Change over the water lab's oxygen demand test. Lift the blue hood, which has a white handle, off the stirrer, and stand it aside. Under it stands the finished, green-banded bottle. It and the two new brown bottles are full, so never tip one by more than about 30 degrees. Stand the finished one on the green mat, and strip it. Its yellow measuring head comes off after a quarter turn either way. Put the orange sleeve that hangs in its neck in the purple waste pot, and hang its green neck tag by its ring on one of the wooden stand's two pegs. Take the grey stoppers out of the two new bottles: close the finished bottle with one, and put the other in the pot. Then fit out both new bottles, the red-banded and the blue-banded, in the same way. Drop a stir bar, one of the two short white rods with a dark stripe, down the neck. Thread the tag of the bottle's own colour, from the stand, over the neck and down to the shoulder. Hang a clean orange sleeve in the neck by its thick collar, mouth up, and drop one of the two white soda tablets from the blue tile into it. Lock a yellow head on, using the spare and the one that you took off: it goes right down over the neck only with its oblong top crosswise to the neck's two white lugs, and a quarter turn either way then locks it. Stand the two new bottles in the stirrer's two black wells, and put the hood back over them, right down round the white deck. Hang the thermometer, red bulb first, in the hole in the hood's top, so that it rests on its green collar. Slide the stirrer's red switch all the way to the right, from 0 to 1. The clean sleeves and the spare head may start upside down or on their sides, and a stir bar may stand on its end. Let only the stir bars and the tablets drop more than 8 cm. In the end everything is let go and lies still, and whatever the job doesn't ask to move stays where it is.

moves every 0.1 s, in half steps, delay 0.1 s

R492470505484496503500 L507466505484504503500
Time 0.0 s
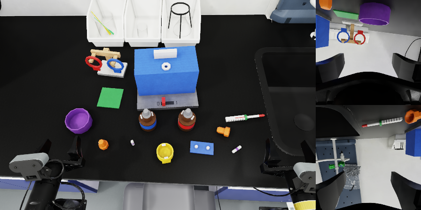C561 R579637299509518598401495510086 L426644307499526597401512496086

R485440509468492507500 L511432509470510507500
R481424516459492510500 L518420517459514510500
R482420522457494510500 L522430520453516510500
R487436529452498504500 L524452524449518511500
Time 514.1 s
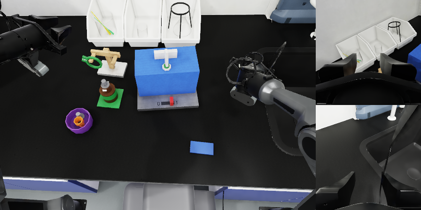C561 R580649370545560567581504442050 L430600377546534582581521446042

R471504513500488500500
R477502510500490500500
R481500508502492500500
R483500508502494498500
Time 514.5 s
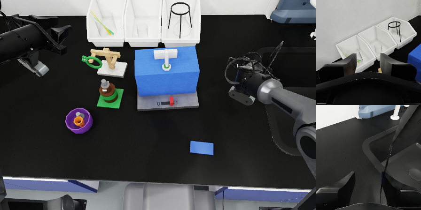C561 R578650371543560567583504444050 L430600377546534582581521446042

R485500507
R484500505
R486500505
R486500505
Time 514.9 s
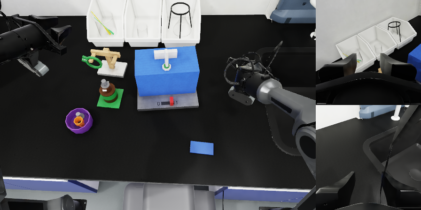C561 R578650371543560568583504444050 L430600377546534582581521446042

R484500505
R486500505
R486500505
R486500505
R486500505
R486500505
R488500505
R492498503
R494498503
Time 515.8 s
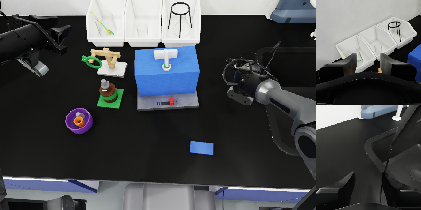C561 R577650371542559569584504445050 L430600377546534582581521446042

R496498502
hold
hold
hold
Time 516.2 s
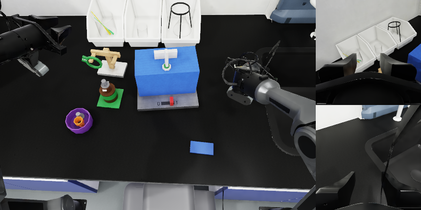C561 R577650371542559569584504446050 L430600377546534582581521446042

hold
hold
hold
hold
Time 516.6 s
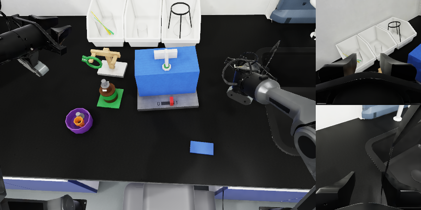C561 R576650371542559569584504446050 L430600377546534582581521446042

hold
hold
hold
hold
